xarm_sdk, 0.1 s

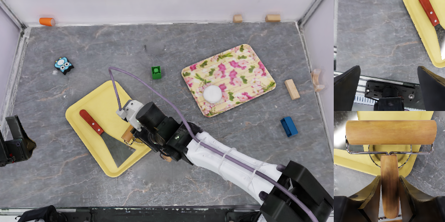R 257 25 75, 32 50 -81, 84 -55 -1, 25. L 191 344 242, 56 9 -82, 18 -98 1, 84. Camera 64 -39 817, 35 2 -94, 0 -100 -2
right.set_servo_cartesian([256.8, 24.7, 74.6, -179.5, -36.1, 56.7])
right.set_gripper_position(252)
left.set_servo_cartesian([191.0, 344.0, 242.4, 179.2, -34.6, 10.9])
left.set_gripper_position(847)

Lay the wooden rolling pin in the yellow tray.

right.set_servo_cartesian([288.8, 64.9, 90.2, -180.4, -38.6, 53.0])
right.set_gripper_position(0)
left.set_servo_cartesian([191.1, 343.9, 242.2, 179.2, -34.5, 10.8])
left.set_gripper_position(850)
